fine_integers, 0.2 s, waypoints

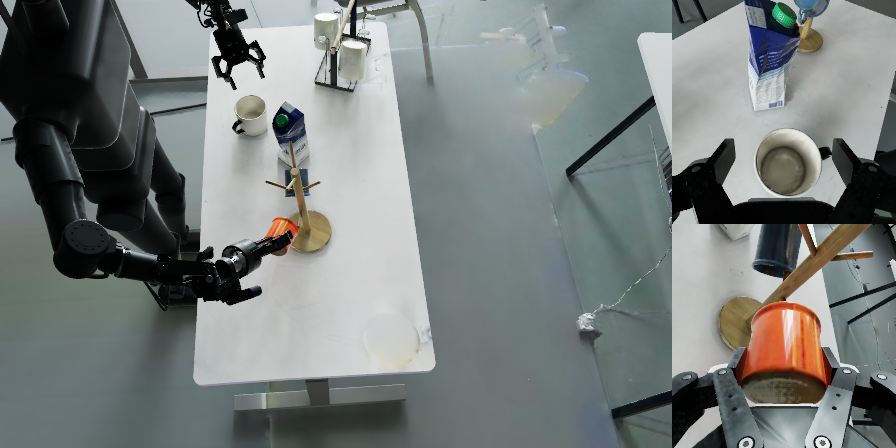R 441 -316 197, 51 62 -60, 80 -8 60, 66. L 348 189 166, 35 -67 -65, -84 -54 10, 88. Camera 562 -919 1443, 1 46 -89, 100 -3 0
44077,-31570,19706,-18170,-21212,-13978,6606,34762,18857,16582,22113,-11388,9329,8774

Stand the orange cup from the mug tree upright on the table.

38709,-29655,20860,-18886,-18056,-15087,2584,34056,12843,18391,20957,-8888,8712,8880
